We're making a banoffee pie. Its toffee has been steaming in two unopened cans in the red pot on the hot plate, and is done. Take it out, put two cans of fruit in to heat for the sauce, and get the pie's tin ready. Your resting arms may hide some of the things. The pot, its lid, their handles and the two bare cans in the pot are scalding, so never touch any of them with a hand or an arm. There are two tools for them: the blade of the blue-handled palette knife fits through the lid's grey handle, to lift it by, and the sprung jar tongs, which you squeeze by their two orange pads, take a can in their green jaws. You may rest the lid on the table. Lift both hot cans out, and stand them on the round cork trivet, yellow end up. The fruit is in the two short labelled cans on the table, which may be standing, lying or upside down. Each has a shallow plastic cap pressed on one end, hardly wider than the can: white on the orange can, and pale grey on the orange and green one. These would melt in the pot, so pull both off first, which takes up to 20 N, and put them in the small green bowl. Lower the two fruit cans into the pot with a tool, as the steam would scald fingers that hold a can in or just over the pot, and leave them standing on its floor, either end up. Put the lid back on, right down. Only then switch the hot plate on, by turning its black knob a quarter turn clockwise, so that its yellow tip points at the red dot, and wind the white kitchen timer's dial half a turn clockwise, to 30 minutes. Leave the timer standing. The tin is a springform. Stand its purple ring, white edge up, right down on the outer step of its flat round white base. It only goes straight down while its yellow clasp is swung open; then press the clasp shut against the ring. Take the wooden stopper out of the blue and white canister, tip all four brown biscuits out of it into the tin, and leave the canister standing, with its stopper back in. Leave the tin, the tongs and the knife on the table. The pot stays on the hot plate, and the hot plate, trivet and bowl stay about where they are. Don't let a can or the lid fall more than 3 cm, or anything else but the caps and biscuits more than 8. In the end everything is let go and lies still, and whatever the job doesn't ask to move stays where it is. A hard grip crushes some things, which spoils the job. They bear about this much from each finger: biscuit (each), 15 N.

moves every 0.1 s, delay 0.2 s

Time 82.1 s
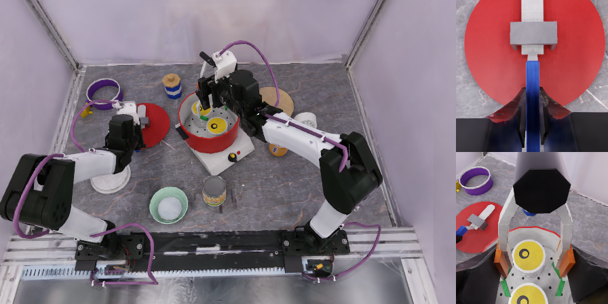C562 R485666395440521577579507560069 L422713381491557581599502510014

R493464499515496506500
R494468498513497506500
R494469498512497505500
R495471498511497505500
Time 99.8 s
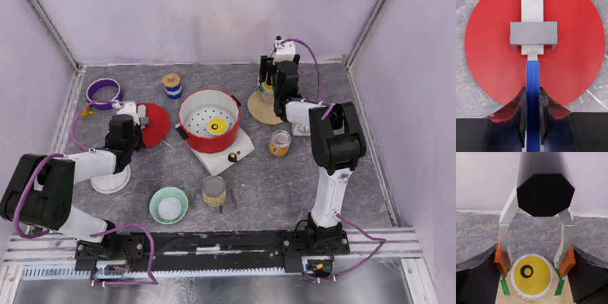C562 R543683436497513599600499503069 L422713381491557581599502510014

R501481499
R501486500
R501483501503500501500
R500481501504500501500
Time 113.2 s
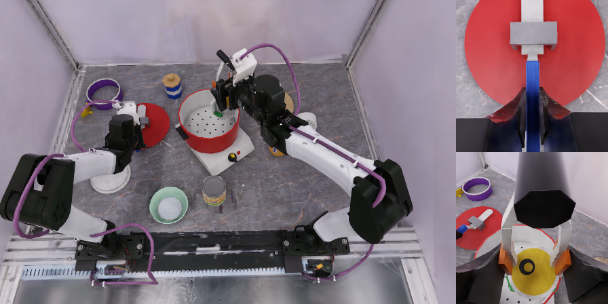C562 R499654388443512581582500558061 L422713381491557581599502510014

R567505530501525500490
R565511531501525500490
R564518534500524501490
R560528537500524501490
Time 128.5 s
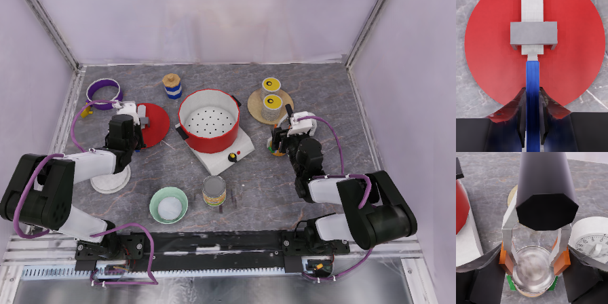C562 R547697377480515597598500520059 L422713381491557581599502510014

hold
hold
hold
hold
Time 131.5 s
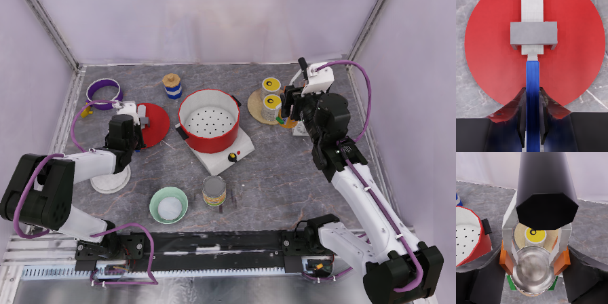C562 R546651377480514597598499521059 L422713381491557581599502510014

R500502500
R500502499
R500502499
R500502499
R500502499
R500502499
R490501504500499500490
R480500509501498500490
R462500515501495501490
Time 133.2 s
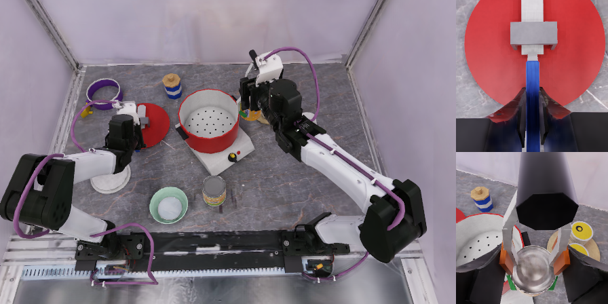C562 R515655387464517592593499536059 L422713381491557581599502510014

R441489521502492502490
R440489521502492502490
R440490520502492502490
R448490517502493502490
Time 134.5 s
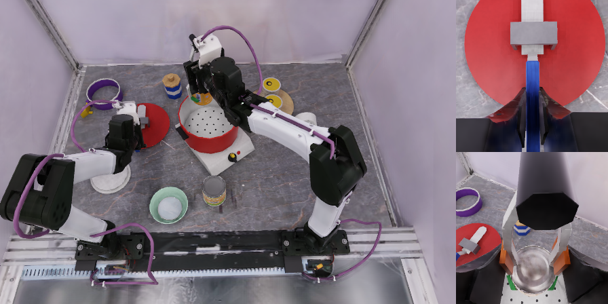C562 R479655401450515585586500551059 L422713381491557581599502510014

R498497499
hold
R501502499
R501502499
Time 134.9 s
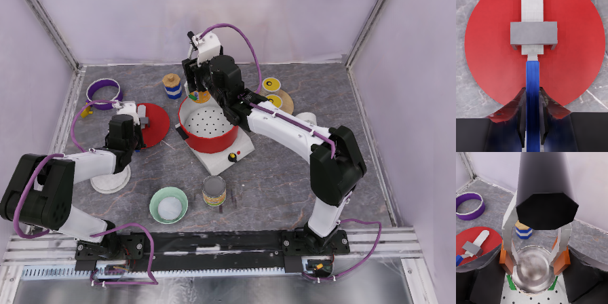C562 R478652400449513585586500551059 L422713381491557581599502510014

R501502499
R501502499
R501502499
R501502500
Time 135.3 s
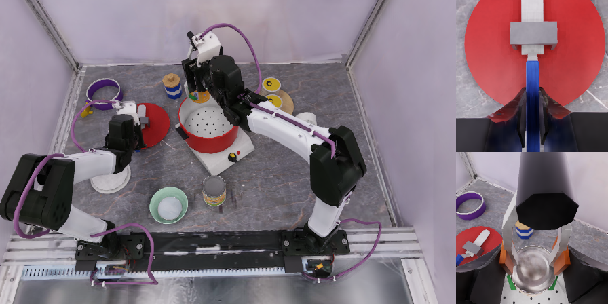C562 R478652400449514585586500552059 L422713381491557581599502510014

R501502500
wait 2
R501503500
R501506500501500501490
R501514500
R501521501
R501531501
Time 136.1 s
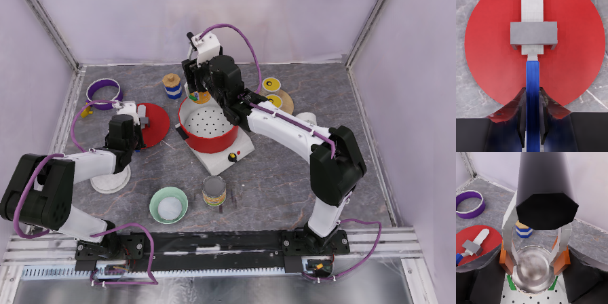C562 R478653400449514585586500552059 L422713381491557581599502510014

R500536501
R499540502
R499544503
R499546503
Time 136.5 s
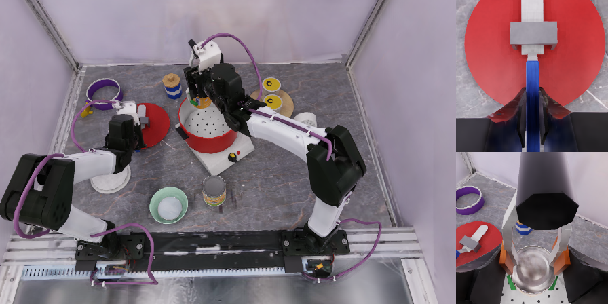C562 R478659400449514585585500552059 L422713381491557581599502510014

R499544502
R499531502502500502490
R499525502503500503490
R500521501503500503490
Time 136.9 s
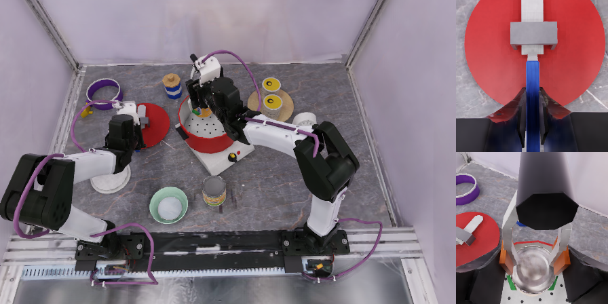C562 R478672400449516584585499552059 L422713381491557581599502510014

R500521501502500502490
R501521500
R501522500
R502521499
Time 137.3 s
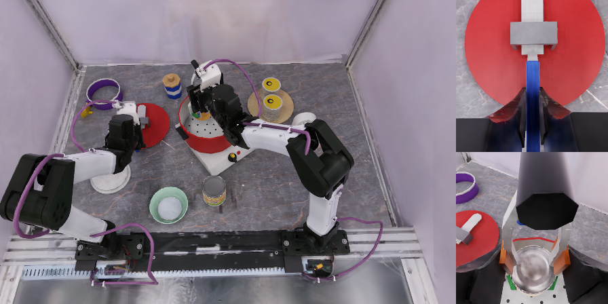C562 R478677400448513585585500552059 L422713381491557581599502510014

R502521499
R502521499
R502521499
R502521499499500499490
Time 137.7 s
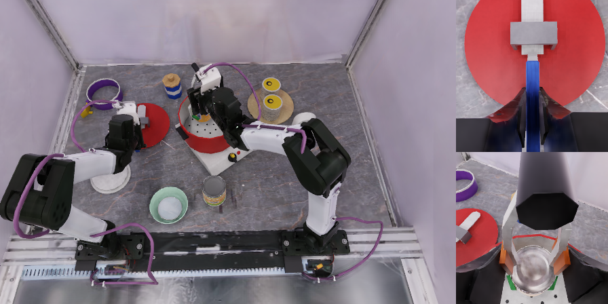C562 R478679400448513585585500552059 L422713381491557581599502510014

R502520499
R502517498
R502515498
R502514498
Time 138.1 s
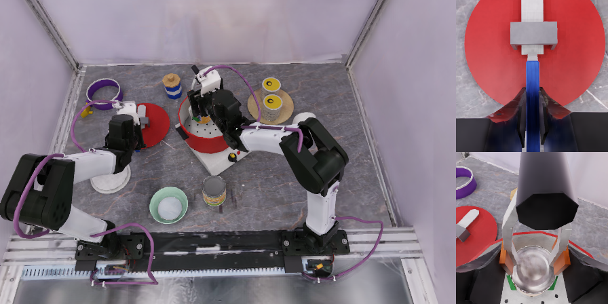C562 R478682400448513585585500552059 L422713381491557581599502510014

R502514498
R502514498
R502513498
R502509499
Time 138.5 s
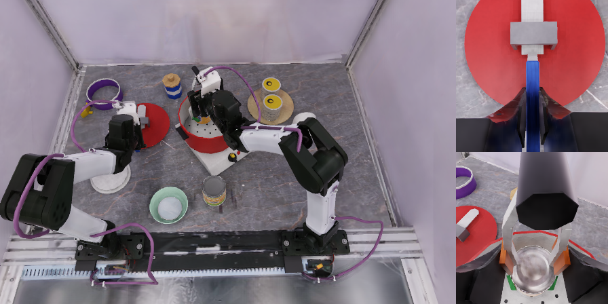C562 R478683400448513585585500552059 L422713381491557581599502510014

R501506499
R501506500
R501506500
R501506500
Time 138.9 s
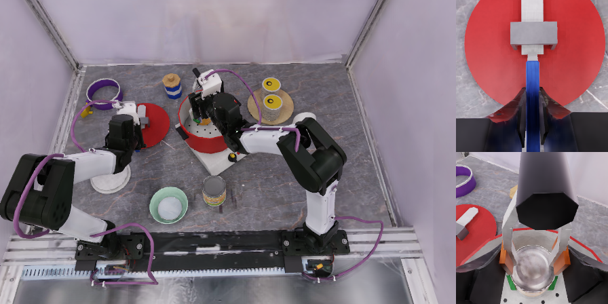C562 R478684400448512585585500552059 L422713381491557581599502510014

R501506500
R501505500
R501505499
R500505499
R500505499
R500505499
R501505500
R501504499
R501503499
R501502499498500499514
R501502499498500499508
R501502499498500499507
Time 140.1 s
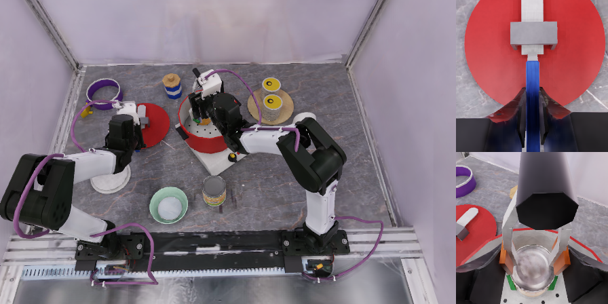C562 R478684400448512585585500552059 L422713381491557581599502510014

hold
hold
hold
R499497500
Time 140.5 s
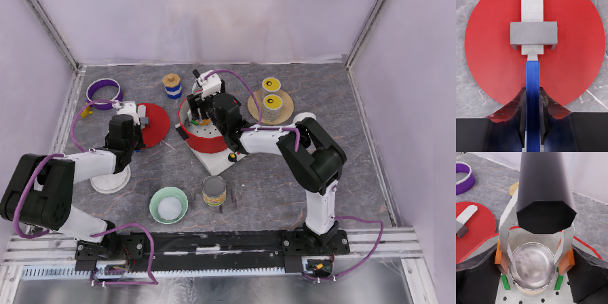C562 R478685400448514584585500552069 L422713381491557581599502510014

R499496500
R499495501
R500495501
R500495501
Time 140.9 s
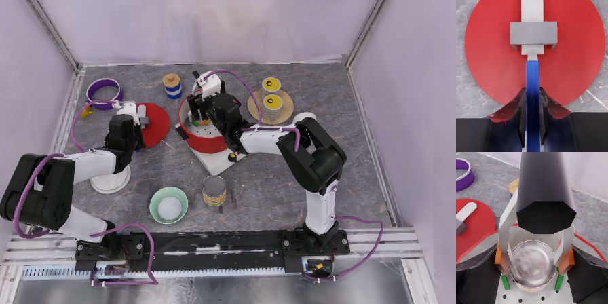C562 R478686400448516584585499552069 L422713381491557581599502510014

R499495501
R499495501
R499495500
R499495501
R500492500
R500488500500500500500
R500481500
R500473500
R500465499
R501461499
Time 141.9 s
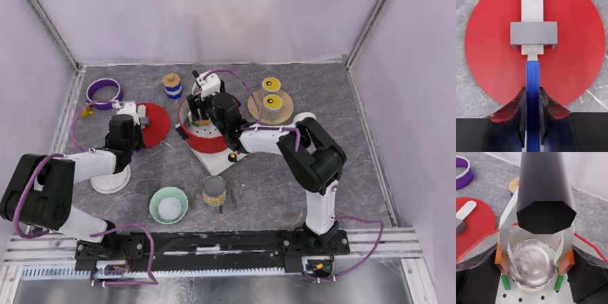C562 R478686400449517584585499552069 L422713381491557581599502510014

R501459498
R502461498500501500500
R502456497
R503450498
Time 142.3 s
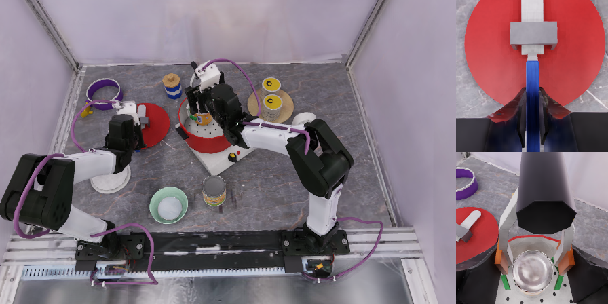C562 R478676400448515584585499552069 L422713381491557581599502510014

R503448498500501500500
R503449498501501501500
R504468497
R504486497
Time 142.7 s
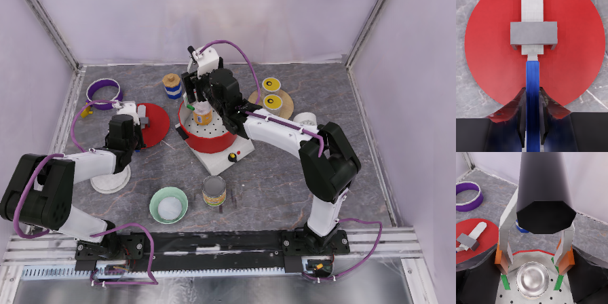C562 R477662401448514584585500553069 L422713381491557581599502510014

R505499497
R504501498
R503498498
R503496498
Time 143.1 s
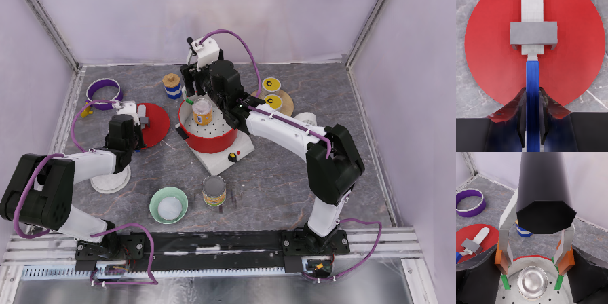C562 R477656400448514584585500553069 L422713381491557581599502510014

R503495499
R503494499
R502494499
R501495499
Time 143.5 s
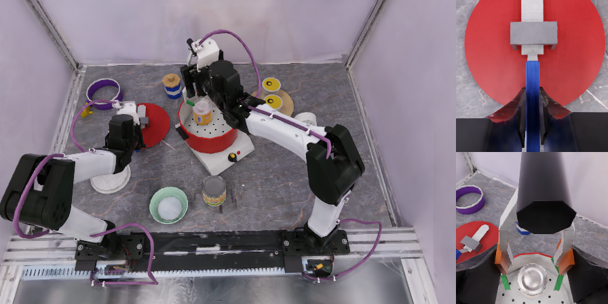C562 R477657400448515584585500553069 L422713381491557581599502510014

R501497500
hold
hold
hold
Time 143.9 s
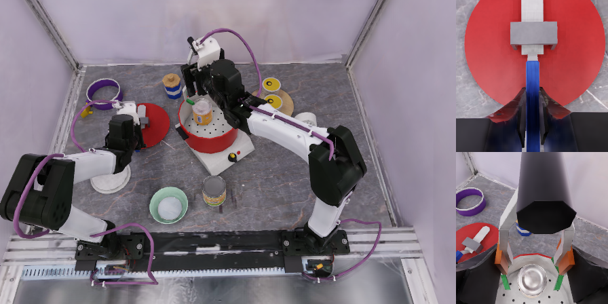C562 R478655400448514584585500553069 L422713381491557581599502510014

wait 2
R502501488500497500500
R503501475500494500500
R507503455500490500500
R508505439500486500500
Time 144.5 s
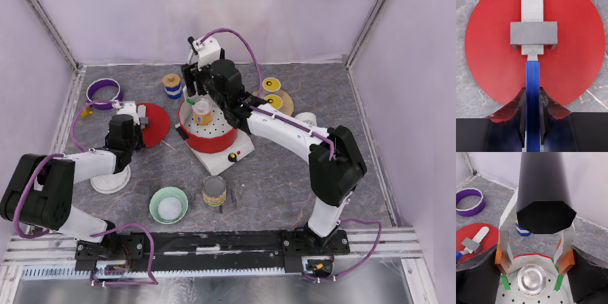C562 R478655399448514584585500552069 L422713381491557581599502510014

R506507431500483500500
R504508430500482500500
R504511431500481499500
R504516432499481498500
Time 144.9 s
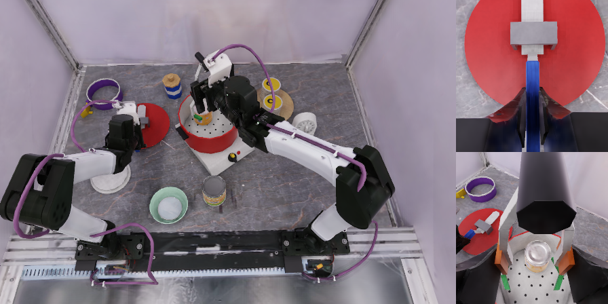C562 R484654383441514580580500559069 L422713381491557581599502510014

R504523433498481497500
R505528433498481496500
R505536433497482495500
R505541434497482494500
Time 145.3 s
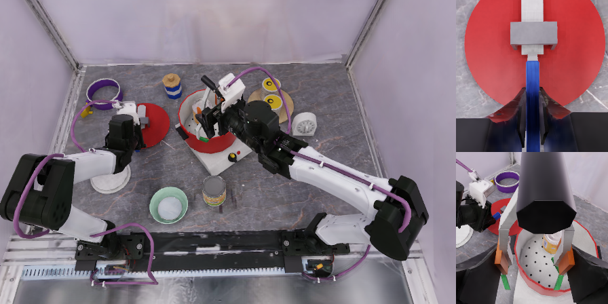C562 R488653362429511570571501571069 L422713381491557581599502510014

R504545435497483494500
R504548437497484494500
R502547446497486494500
R501545455497488493500
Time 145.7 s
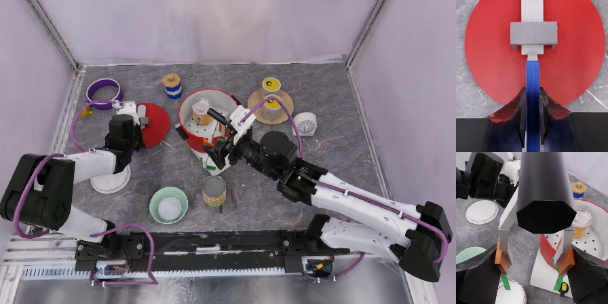C562 R491658342419510558559501581069 L422713381491557581599502510014

R500536474497493493500
R500530488497497493500
R500525498497499494500
R500524500498500494500
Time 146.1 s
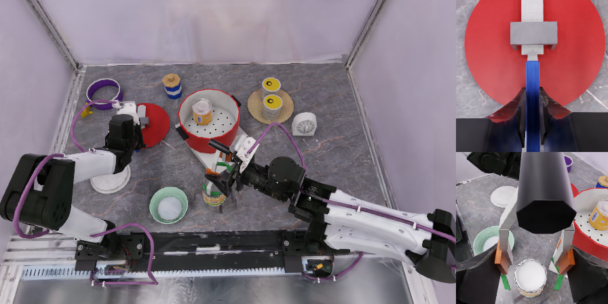C562 R492664328413510547548501588069 L422713381491557581599502510014

R500524500498500494500
R500524499498499494500
R500520500498500495500
R499513500499499496500
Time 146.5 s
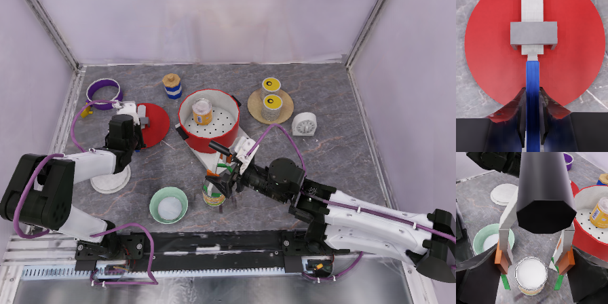C562 R493666328413512548548501588069 L422713381491557581599502510014

R499505500
hold
hold
hold
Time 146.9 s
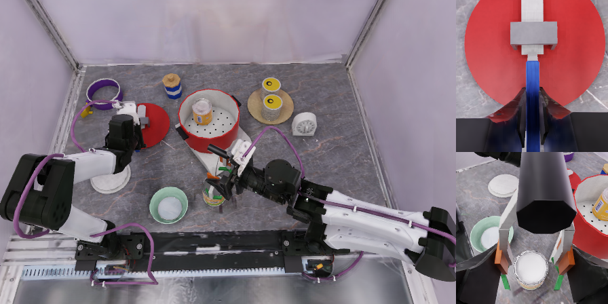C562 R493670328413516547548501588069 L422713381491557581599502510014

R494502502501500501500
R489504504501500502500
R484512507
R481515508501500504500
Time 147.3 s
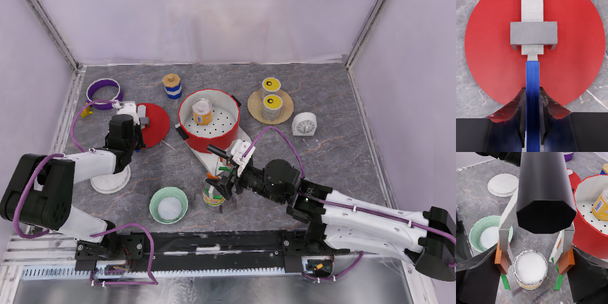C562 R492671329413516547548500588069 L422713381491557581599502510014

R485516506502500504500
R489510504503500506500
R493504502503500507500
R495502502504500508500
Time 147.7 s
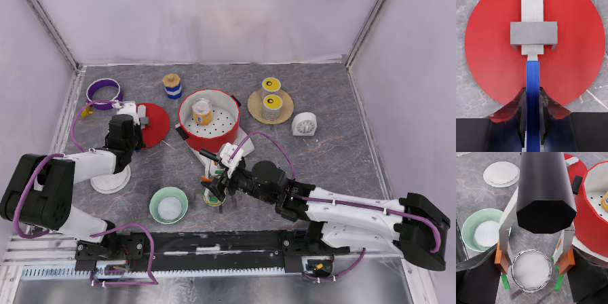C562 R488681330414521547548500588069 L422713381491557581599502510014

R495505501504500507500
R496508501503500507500
R496509501503500506500
R497504501503500506500
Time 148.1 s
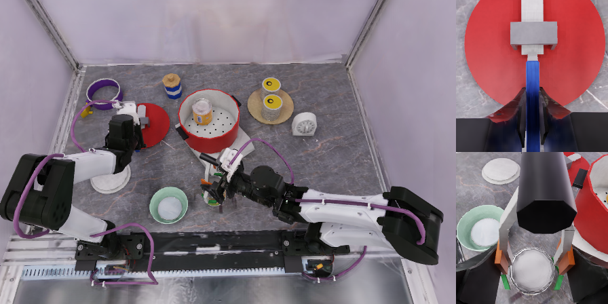C562 R488687330414520547547500588069 L422713381491557581599502510014

R496500501503500507500
R496494501503500507500
R496494501503500506500
R497495501502500505500
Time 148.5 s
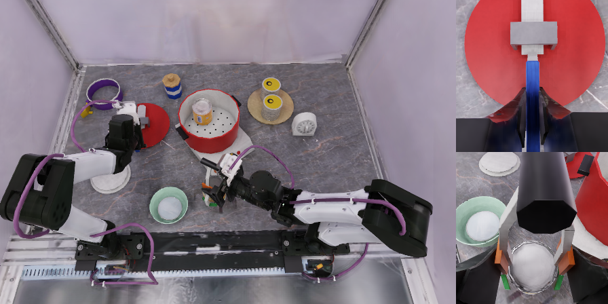C562 R488693330414520547547500588069 L422713381491557581599502510014

R498497500502500504500
R499501500501500502500
R499502499
hold
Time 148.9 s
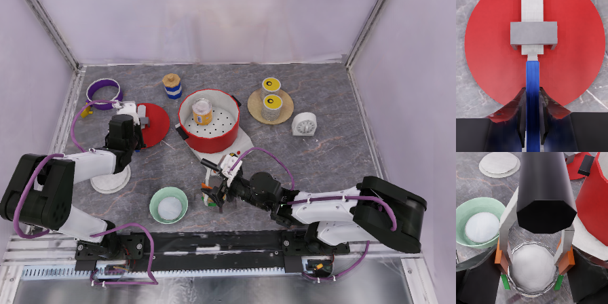C562 R488695331413518547548500588069 L422713381491557581599502510014

R499497500
R498494500502500503500
R498493500502500503500
R498494500501500503500
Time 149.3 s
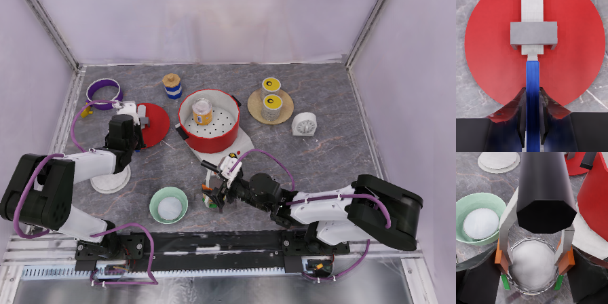C562 R488696330414519547547500588069 L422713381491557581599502510014

R499495500
R499495500
R499497500
hold
